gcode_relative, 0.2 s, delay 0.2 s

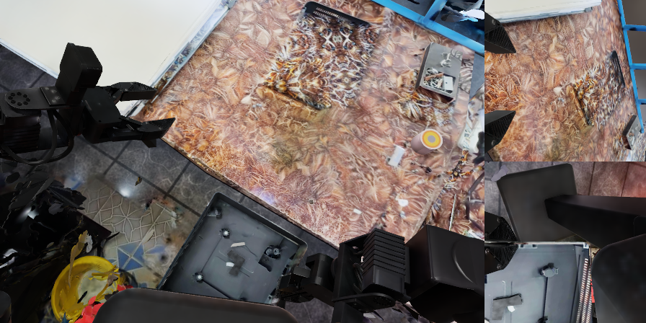R 110 -120 29, -33 41 -85, 30 90 31, 3. L 409 193 129, 53 -52 -67, -70 -71 0, 71. Camera 180 -21 684, 27 6 -96, 21 -98 0

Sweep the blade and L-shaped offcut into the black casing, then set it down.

T1 G91 G1 X44.3 Y-9.5 Z7.3 A0.6 B2.4 C-2.9 S0.0
